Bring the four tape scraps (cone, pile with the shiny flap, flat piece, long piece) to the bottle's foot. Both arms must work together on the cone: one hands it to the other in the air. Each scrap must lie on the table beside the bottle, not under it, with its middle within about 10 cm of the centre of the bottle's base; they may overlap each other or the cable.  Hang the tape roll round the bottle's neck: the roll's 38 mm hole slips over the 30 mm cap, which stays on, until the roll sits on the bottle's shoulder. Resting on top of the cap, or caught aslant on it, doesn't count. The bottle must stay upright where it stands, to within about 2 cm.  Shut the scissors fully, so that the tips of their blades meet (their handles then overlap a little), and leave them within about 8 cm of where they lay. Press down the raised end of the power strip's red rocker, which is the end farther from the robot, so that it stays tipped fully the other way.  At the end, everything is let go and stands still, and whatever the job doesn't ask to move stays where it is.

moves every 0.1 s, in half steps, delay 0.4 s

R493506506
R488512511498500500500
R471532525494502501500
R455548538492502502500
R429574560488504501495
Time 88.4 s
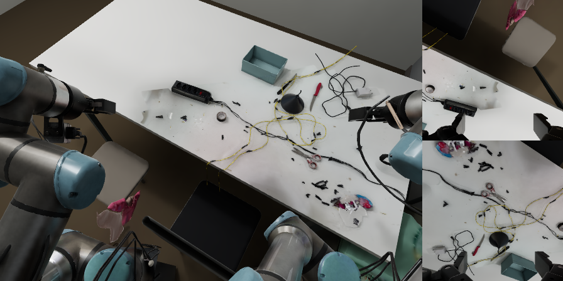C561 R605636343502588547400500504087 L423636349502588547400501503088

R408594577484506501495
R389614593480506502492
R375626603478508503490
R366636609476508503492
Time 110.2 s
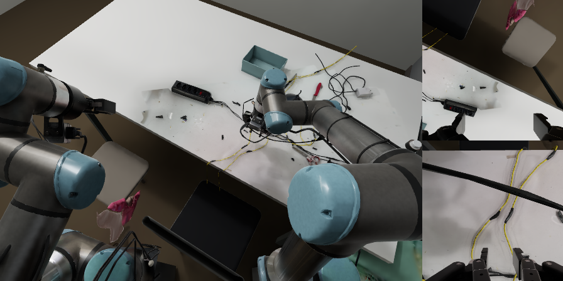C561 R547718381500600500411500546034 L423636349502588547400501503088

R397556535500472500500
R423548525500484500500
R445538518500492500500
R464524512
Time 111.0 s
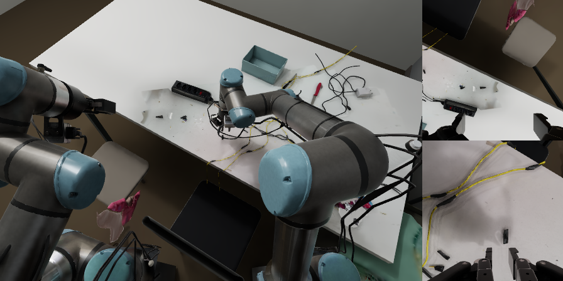C561 R518728391500600500400500499025 L423636349502588547400501503088

hold
hold
hold
hold
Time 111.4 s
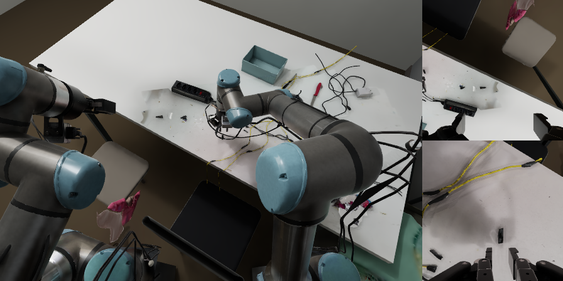C561 R517730392500600500400500499025 L423636349502588547400501503088

R498508492
R499516486
R500534473500496500493
R500550463500494500493
R501552467500494500493
R501548475
R501536484
R502526489
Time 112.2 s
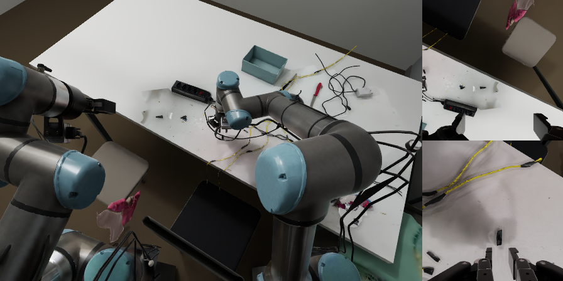C561 R516731391500600500400500499025 L423636349502588547400501503088

R501516494
R501510496
R501506496
R502504498
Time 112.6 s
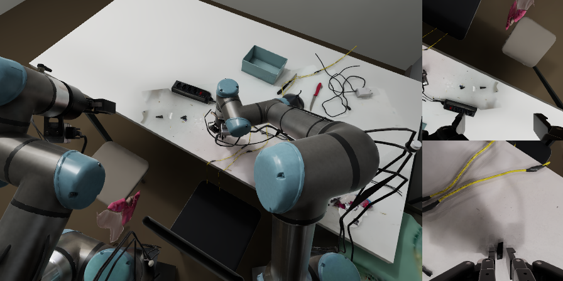C561 R516737388500600500400500497018 L423636349502588547400501503088

R502504498
hold
hold
hold
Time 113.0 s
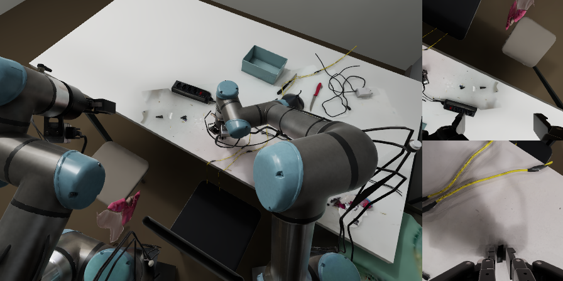C561 R516738387500600500400500496018 L423636349502588547400501503088

hold
hold
hold
R500500500
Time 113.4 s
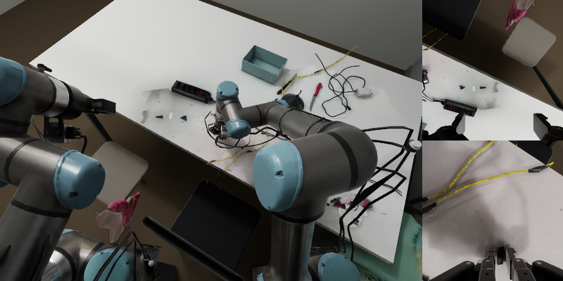C561 R516739387500600500400500496018 L423636349502588547400501503088

hold
hold
hold
hold
hold
hold
R500502500
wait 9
R500502500498500500494
R500502500498500500494
R500502500498500500491
hold
R502500500498500498491
R502500500500500498494
R500496500500500498490
R500496500500500498491
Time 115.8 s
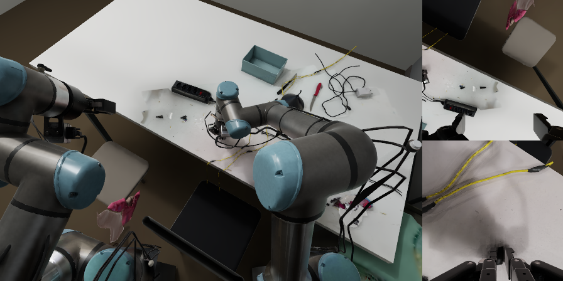C561 R516739387499600500400499496013 L423636349502588547400501503088

R500496500500500500492
R498496500500498500492
R498496500500498500492
R498496500
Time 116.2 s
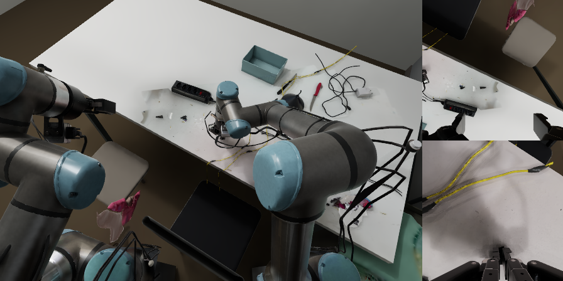C561 R516739387500600499400500496008 L423636349502588547400501503088

R498496500
R498496500
R498496500
R498496500
hold
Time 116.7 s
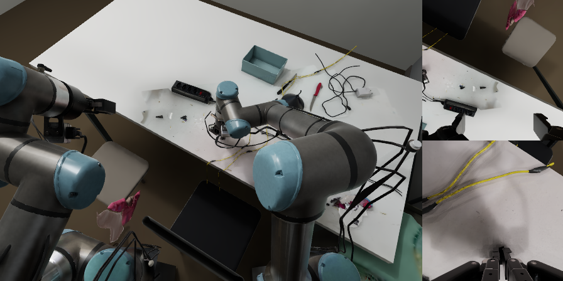C561 R516739387500600499400500496008 L423636349502588547400501503088

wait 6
R500490500
R500480500
R504450499
R506422501500502500492
R541396493502516498492
R575380486502528498492
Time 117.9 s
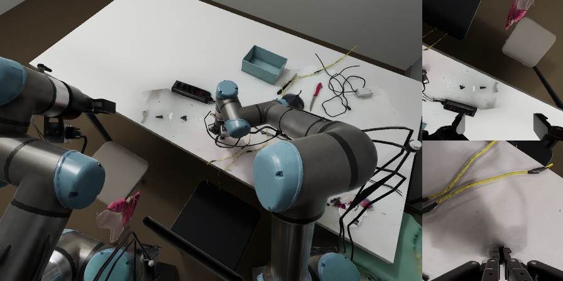C561 R516738387500600499400500496008 L423636349502588547400501503088

R627400475505546495492
R669426466505560493492
R699456457507572492492
R717474453506578490492
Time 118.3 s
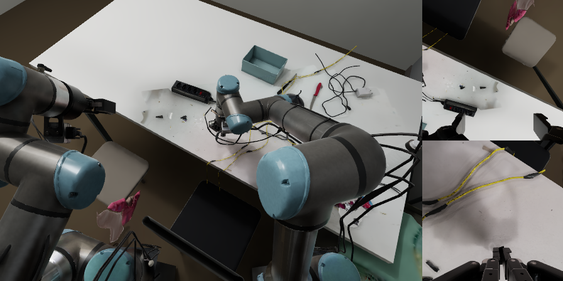C561 R517730387500600500400500497008 L423636349502588547400501503088

R725484451508582490492
R729490451508582490492
R731494450508584490492
R730496448508584490492
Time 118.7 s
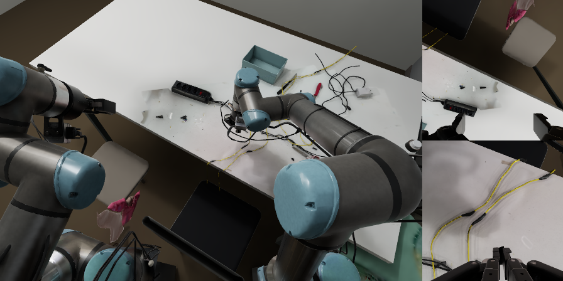C561 R535719384503600501402502520008 L423636349502588547400501503088

R730500448508584490492
R730500448508582490492
R732502448508582490492
R732504448508582490492
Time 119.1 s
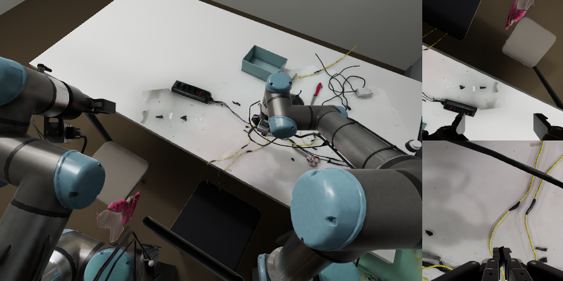C561 R562717378508600503415505552008 L423636349502588547400501503088

R732506448508584490492
R732508448508584490492
R730508448508584490492
R730510446508584490492
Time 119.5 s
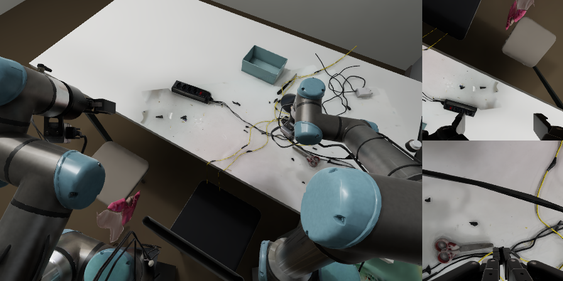C561 R590717373513599503438506578008 L423636349502588547400501503088

R730512446508584490492
R730516446508584490492
R722530450507576492492
R715542454507568492492
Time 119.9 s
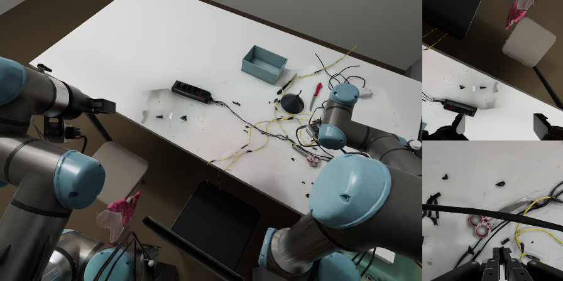C561 R618717367518598502468504595008 L423636349502588547400501503088

R683566458505550495492
R656584464503534495492
R619590472502520498492
R590592479500510498492
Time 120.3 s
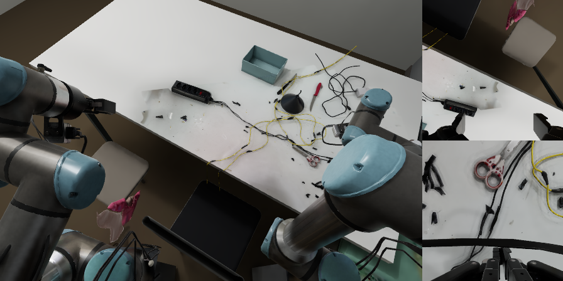C561 R645719361522598498502501600008 L423636349502588547400501503088

R558576485
R535562490
R519542494
R507528494
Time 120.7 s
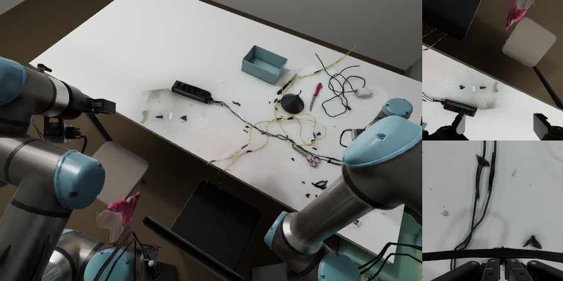C561 R665728357523597496519499598008 L423636349502588547400501503088

R503518495500500502514
R501512496500500502514
R499510496500500502514
R500508498498500502514
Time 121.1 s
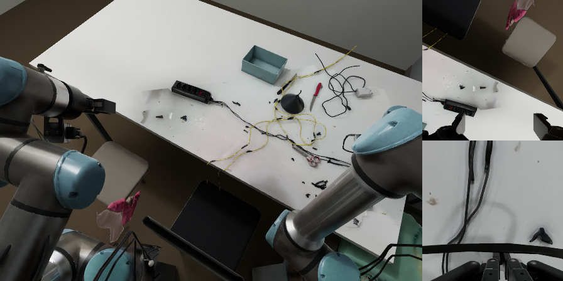C561 R670735356524597496520499598008 L423636349502588547400501503088

R498506498498500500510
R498504498
hold
hold
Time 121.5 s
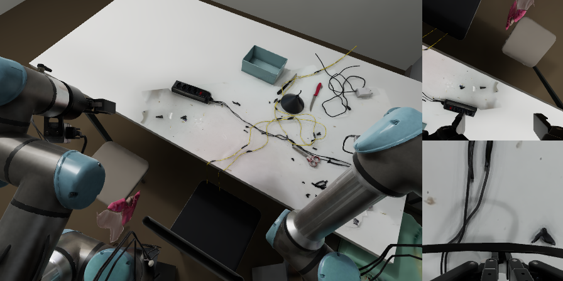C561 R671736356524597496520499598016 L423636349502588547400501503088

hold
hold
hold
hold
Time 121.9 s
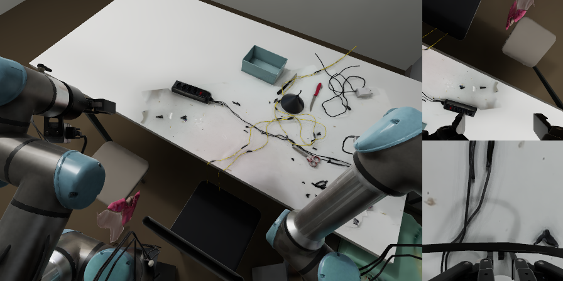C561 R671737356523597495520500598021 L423636349502588547400501503088

hold
R500488502
R500478502
R495446503
R489418504
R456396524502502502500
R425380541503504503500
R380402569504508507500
R345428589504510509500
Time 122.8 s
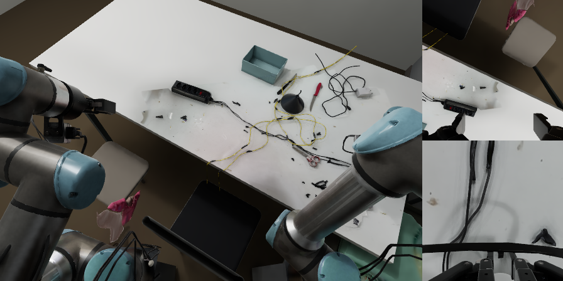C561 R670734356523597495520500598021 L423636349502588547400501503088

R322454604504512509500
R308472613504514511500
R300484617504514511500
R297490620504514511500
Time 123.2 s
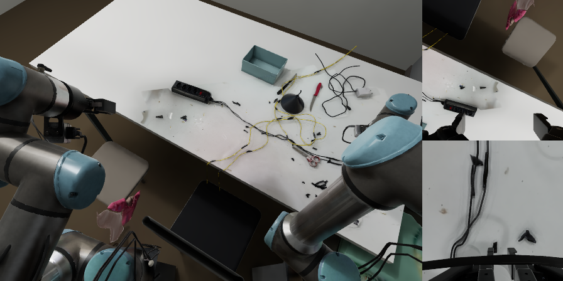C561 R662722360522597496522500598021 L423636349502588547400501503088

R294496618503514512505
R293498620503514512505
R292502618503514512506
R292504618503514512506
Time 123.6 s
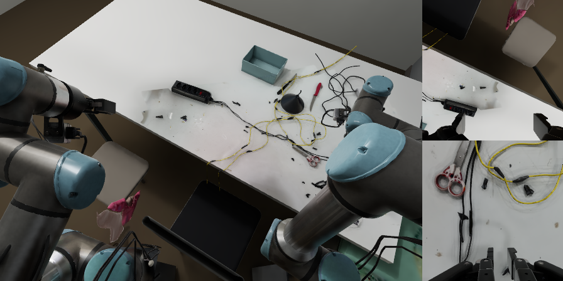C561 R640717374518598496527499596021 L423636349502588547400501503088

R292506618504514511505
R292508618504514511500
R292510618504514511500
R292512618503514512500
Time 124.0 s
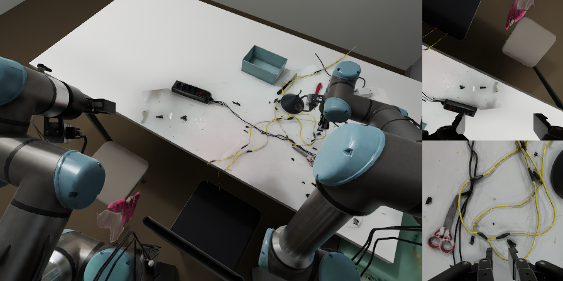C561 R616717388513599497533499594025 L423636349502588547400501503088

R292514618503514512500
R292514618503514512500
R298520615503512512500
R303526612502512510500
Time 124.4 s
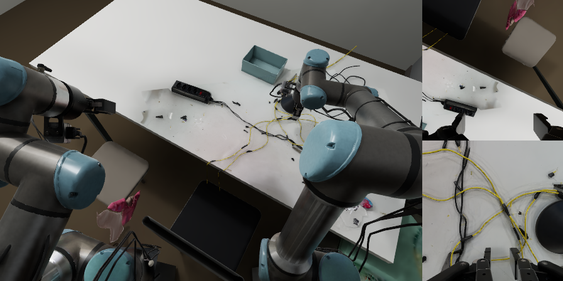C561 R591718403508600498538499592028 L423636349502588547400501503088

R323540602502510508500
R341552590501508506500
R370558573501504504500
R394560560
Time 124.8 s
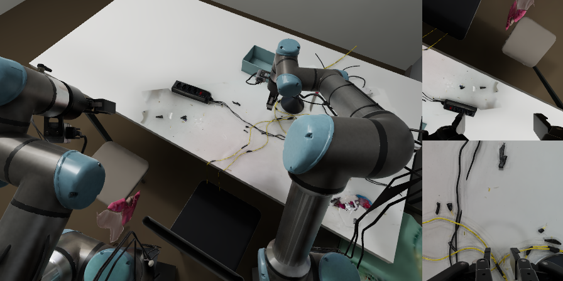C561 R567719417503600499543499590028 L423636349502588547400501503088

R423552543
R445542530
R467530519
R482518510
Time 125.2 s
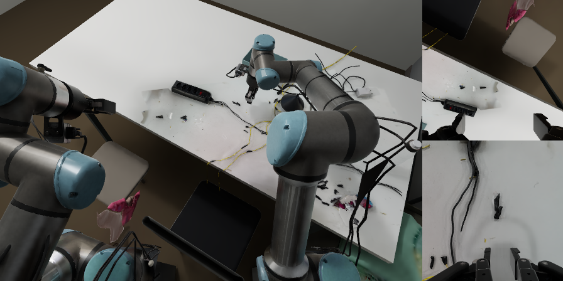C561 R547724429501600500547500589028 L423636349502588547400501503088

R491512506
R495506503
R497504503
R498504500
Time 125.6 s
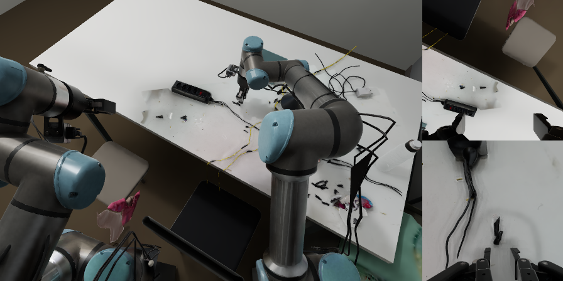C561 R540729433500600500547500588028 L423636349502588547400501503088

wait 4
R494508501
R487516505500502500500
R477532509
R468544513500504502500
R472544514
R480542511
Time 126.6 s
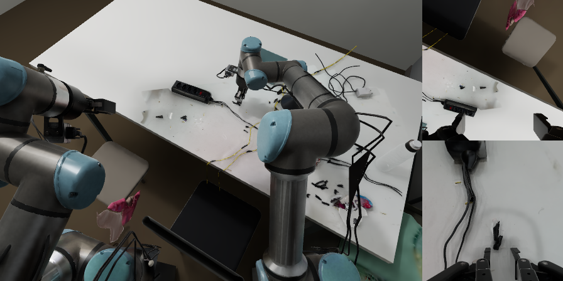C561 R539731434500600500547500588028 L423636349502588547400501503088

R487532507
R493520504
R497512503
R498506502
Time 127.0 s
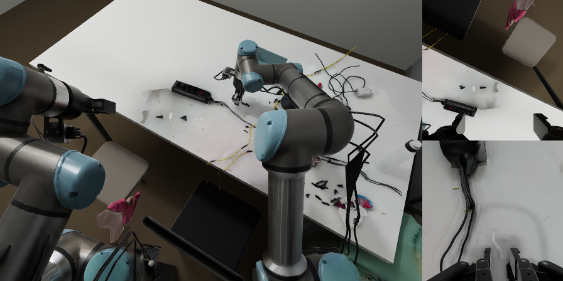C561 R536735435500600500548500588028 L423636349502588547400501503088

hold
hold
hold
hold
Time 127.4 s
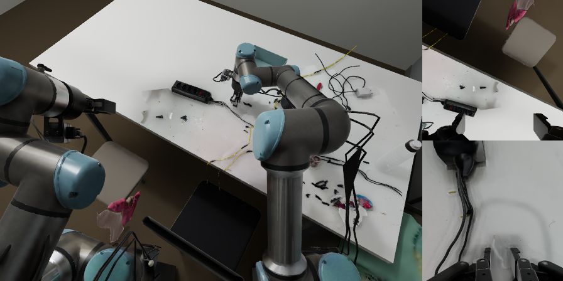C561 R534739435499600500548500588028 L423636349502588547400501503088

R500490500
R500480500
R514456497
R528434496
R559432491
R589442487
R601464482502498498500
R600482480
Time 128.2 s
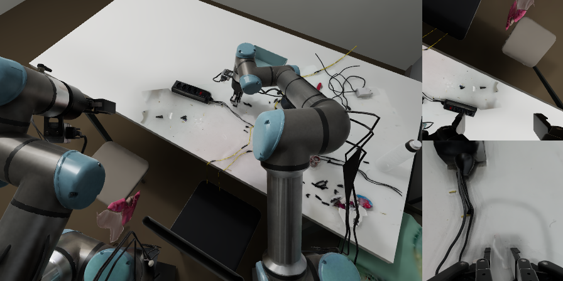C561 R535738435499600499548501588028 L423636349502588547400501503088

R583490484
R565496488
R543496493
R528496496
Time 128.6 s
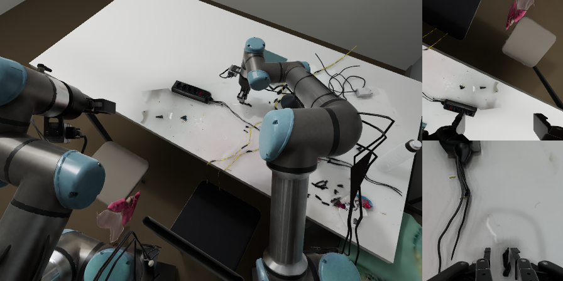C561 R543731434499600500548500588028 L423636349502588547400501503088

R516494497
R508494498
R504494499
R502496500
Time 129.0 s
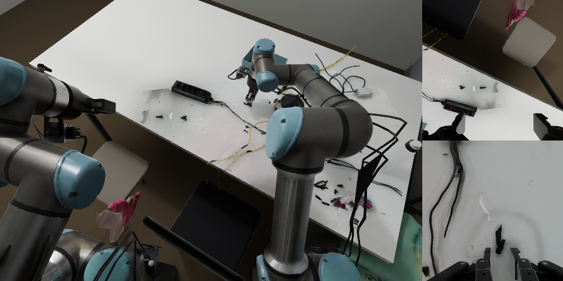C561 R551731432500600500547500588028 L423636349502588547400501503088

hold
hold
hold
hold
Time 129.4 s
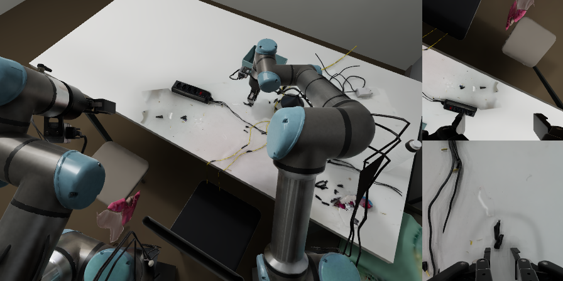C561 R553731432500600500547500588028 L423636349502588547400501503088

hold
R491508504
R483516508
R472534514
R465550518
R468552515
R476548511
R485538507
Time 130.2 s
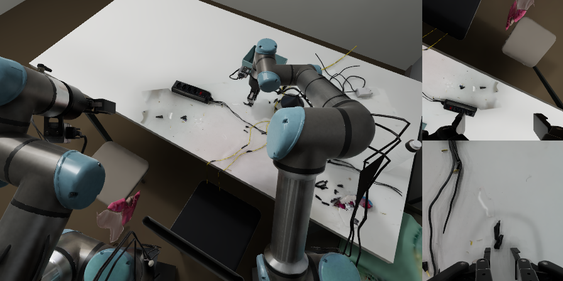C561 R552731432500600501547499588028 L423636349502588547400501503088

R493526504
R497518503
R498512502
R498508500
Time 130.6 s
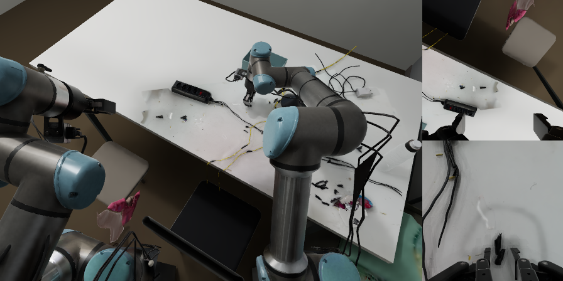C561 R549736434500600500547499588028 L423636349502588547400501503088

R500506500
R500504500
R500504500
hold
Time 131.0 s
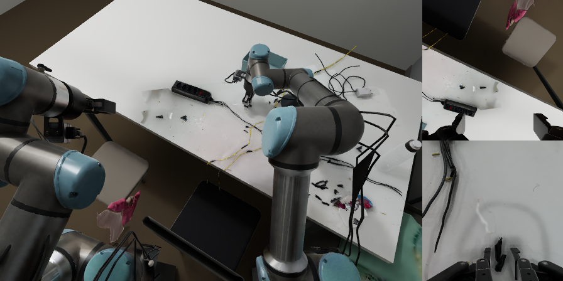C561 R548738434500600501547499588028 L423636349502588547400501503088

hold
hold
hold
R500500500498502502493
R500500500498502502493
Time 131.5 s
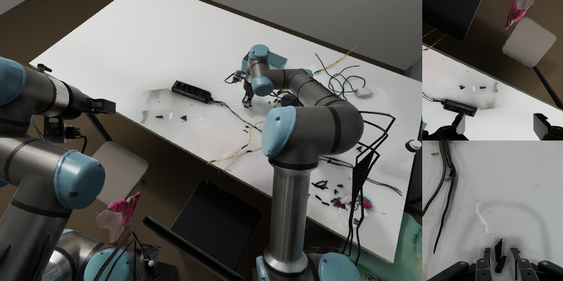C561 R548739434500600500547499588028 L423636349502588547400501503088

R500500500498500502490
R500500500498500500490
R502500498500500500490
R502502498500500500494
R502502498500500500480
R502502498500500500481
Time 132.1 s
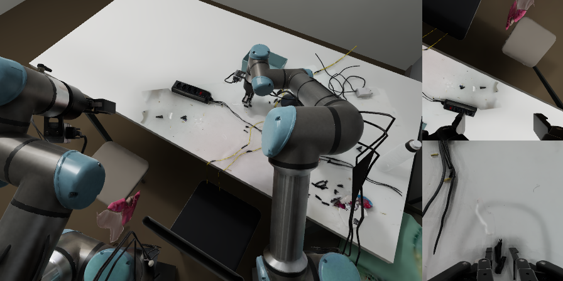C561 R548739434500600500548500588023 L423636349502588547400501503088

R500502498500500500483
R499502496500500500484
R499502496500500500486
R499502496500500500487
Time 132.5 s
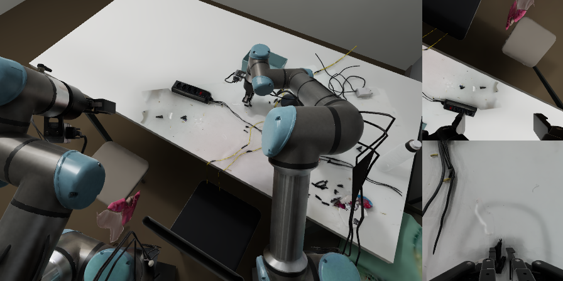C561 R548739434500600500548500588016 L423636349502588547400501503088

R499502496498500500488
R499502496498500500488
R499502496
R499502496
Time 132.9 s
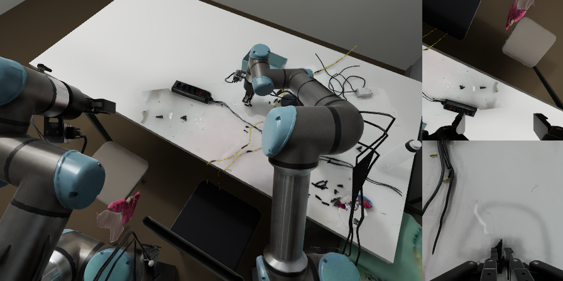C561 R548739435500600501548500588012 L423636349502588547400501503088

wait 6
R500490498
R500480498
R503448497
R505418497
R537386484502502498490
R569370467499504496490
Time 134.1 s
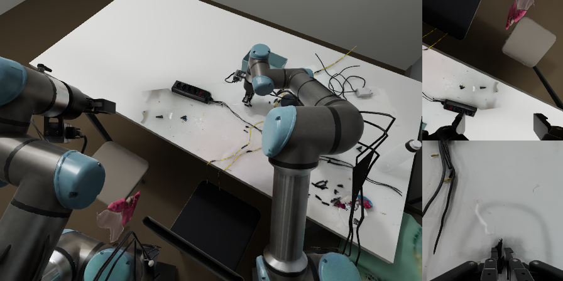C561 R548739434499600500548500588012 L423636349502588547400501503088

R616390440498506492490
R652416418496508491490
R679444402496510491490
R694462395494510491490
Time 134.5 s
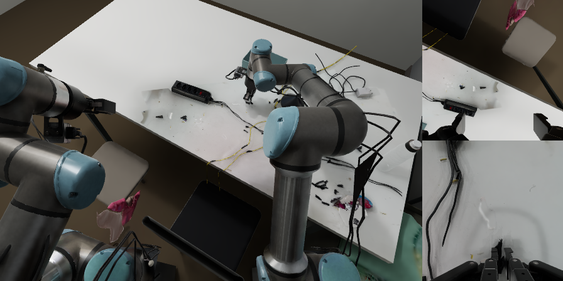C561 R549731433499600499548501588011 L423636349502588547400501503088

R703474389494512489490
R705480388494512489490
R707484386494512489490
R709488385494512489490
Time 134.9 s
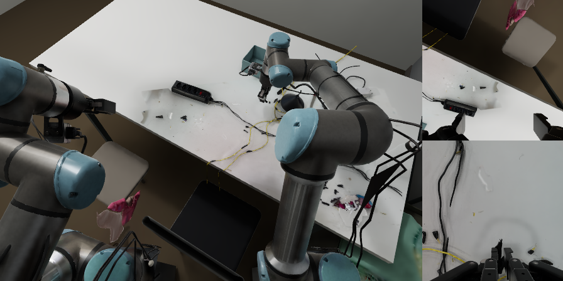C561 R566721425503600497551501586011 L423636349502588547400501503088

R709490385494512489490
R709494385494512489490
R709496385494512489490
R709498385494510489490
